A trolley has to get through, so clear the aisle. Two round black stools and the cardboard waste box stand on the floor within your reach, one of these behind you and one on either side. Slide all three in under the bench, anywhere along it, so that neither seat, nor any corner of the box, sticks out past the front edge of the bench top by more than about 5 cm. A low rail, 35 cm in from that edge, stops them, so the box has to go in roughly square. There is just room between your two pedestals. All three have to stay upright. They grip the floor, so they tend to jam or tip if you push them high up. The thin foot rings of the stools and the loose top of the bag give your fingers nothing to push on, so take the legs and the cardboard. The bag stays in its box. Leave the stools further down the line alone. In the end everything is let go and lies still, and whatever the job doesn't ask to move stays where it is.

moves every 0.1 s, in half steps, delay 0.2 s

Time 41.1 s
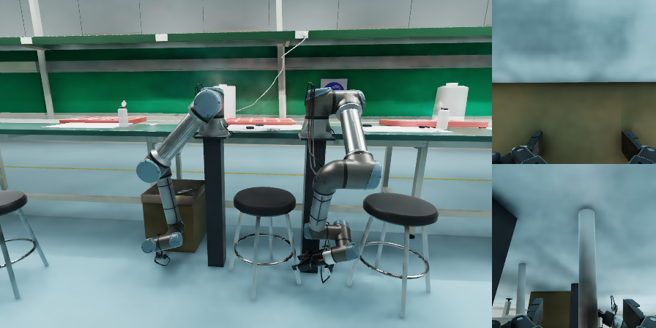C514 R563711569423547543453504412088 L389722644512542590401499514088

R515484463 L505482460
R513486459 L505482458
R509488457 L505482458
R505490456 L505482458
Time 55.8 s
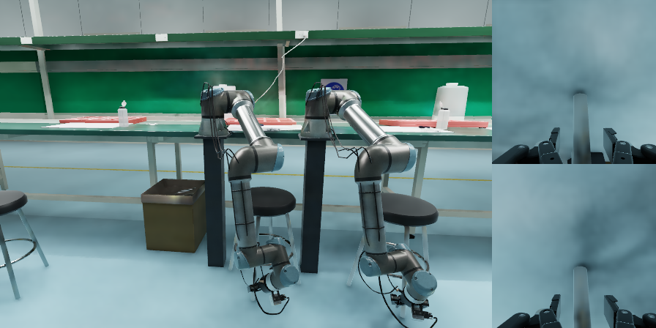C514 R673726509518580557404502527052 L510726537457567561412485454053

R505510510 L495508508
R505508510 L495508508
R505508510 L496506506
R505506508 L496506504
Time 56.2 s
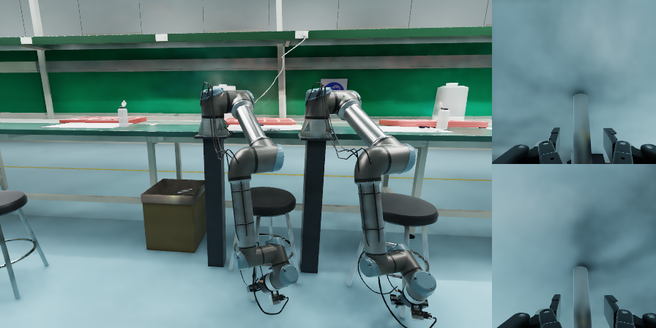C514 R673727510518580557404502527052 L510727539457567561412485454053

R503506508 L496506504
R503506508 L496506504
R503506508 L496506504
R503506508 L496504502
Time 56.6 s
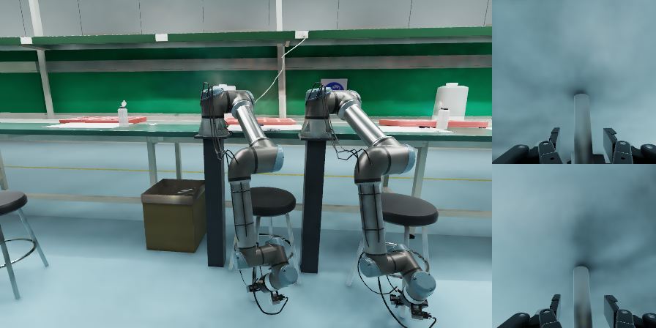C514 R674728511518580557404502527052 L509727539457567561412485454053

R505506508 L498504502
R502504506502500498460 L498502500500500498460
R502502504502500498460 L498500500500500498460
R502498504502500498460 L498498500500500498460
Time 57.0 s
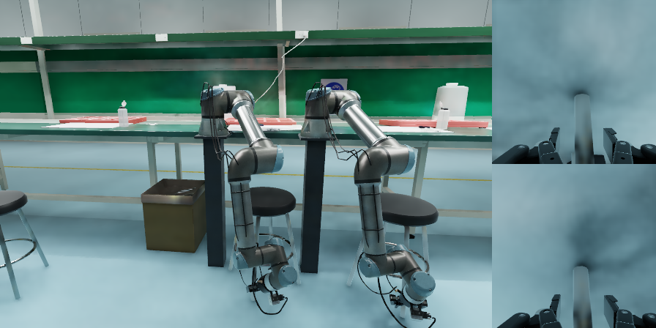C514 R674728512518580557404502527052 L509728540457567561412485454053

R502496502 L500494500
R500496502500500500460 L502494498500500500461
R500496502500500500471 L504494496500500500472
R502496502500500500473 L504494496500500500472
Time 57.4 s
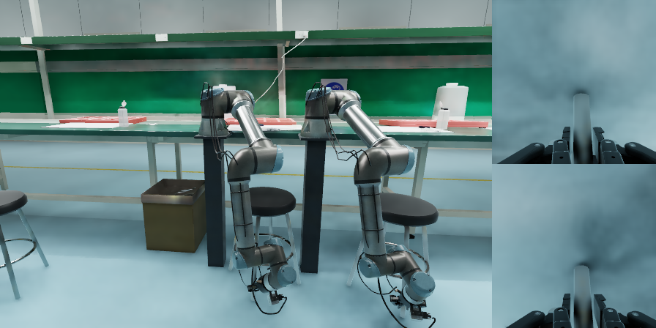C514 R674728512518580558404502527029 L508728541457567561412486454029

R500496500500500500473 L504494496500500500472
R500498500500500500473 L504494496
R500498500 L504496496
L502496496
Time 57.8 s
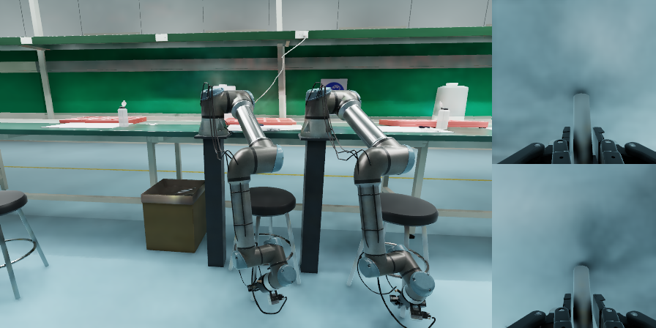C514 R674728512518580558404502527028 L509728541457567561412486454029

L502498496
L502500496
hold
hold
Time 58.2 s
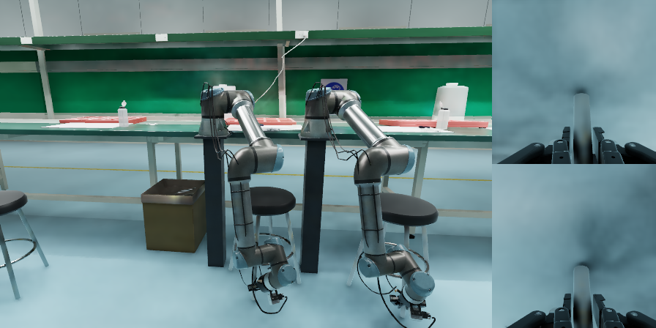C514 R674728512518580557404502527028 L509727541457567561412486454029

R502492502 L500496498496500500490
R502488502 L500490498
R502478504 L500482502492502503490
R502470504 L500474506490502503490
R502464506 L501468510488500505490
R503460508 L501464514488498505490
R505464514 L499468518490496505490
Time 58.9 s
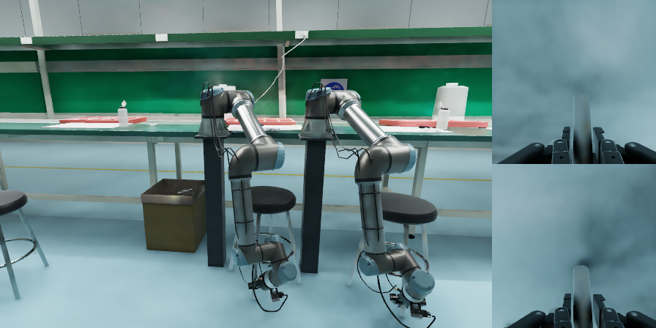C514 R674727512518580557404502527028 L509725541457568560412484455029

R505468518 L498474524492496503490
R506476524 L496482530494496502490
R506484530 L495490535
R507490536 L495496540
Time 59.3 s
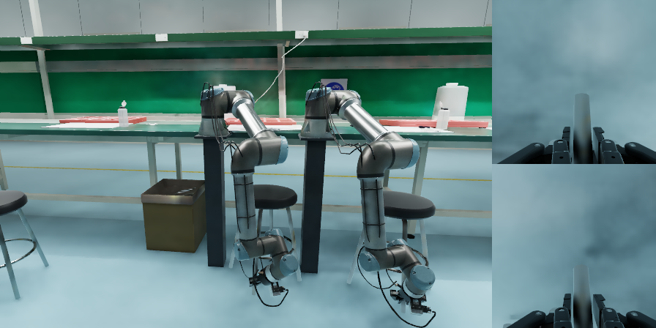C514 R674723513518580557404502527028 L510721542455570556413481455029

R509494537 L495500544
R509494539 L494502551502500502490
R509496533 L495502542
R509496535 L493502543
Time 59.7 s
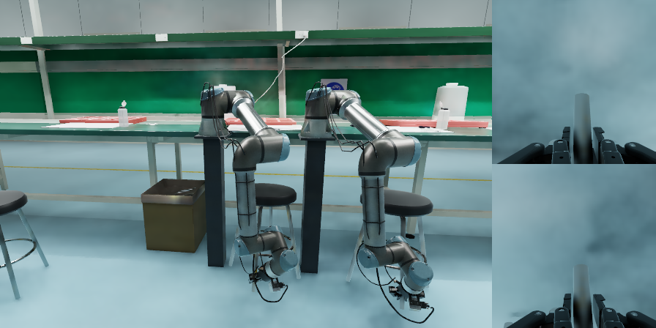C514 R675721517518580557404502527028 L509720546455570555413480454029

R509496535 L493502545502502500490
R511496537 L494502549
R508496531 L493502541
R509496533 L493502543502504500490
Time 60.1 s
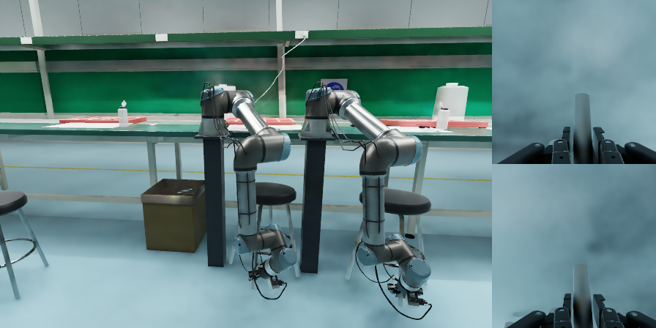C514 R675721522518580557404502527028 L509720551455570555413480454029

R509496535 L491502545502506502490
R509496539 L492502549502508502490
R508496531 L493502541502506502490
R509496533 L491504543502506502490
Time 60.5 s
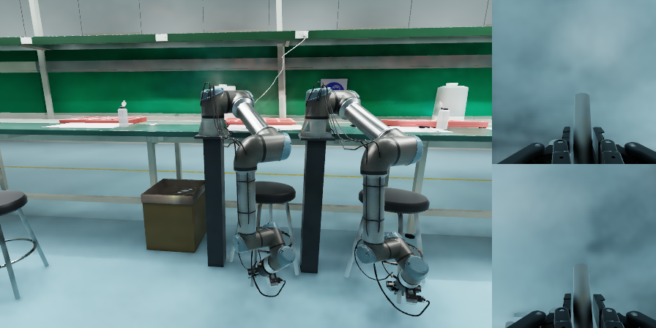C514 R676721525518580558404502527028 L508720555455570556413480455029

R509498537 L491504545502508500490
R509498539 L490504549502508500490
R509498533 L491504543502508500490
R509496533 L489504545502508500490
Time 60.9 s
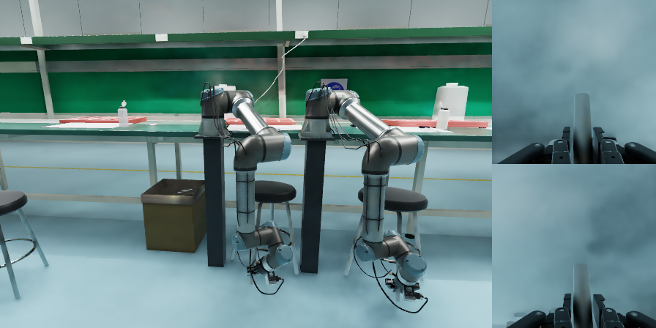C514 R677721530518580557404502527028 L508720560457569558412480458029

R507496538 L490502547502508502490
R507496542 L488502551502508502490
R507496534 L489502545502506502490
R509496535 L490504547502508500490
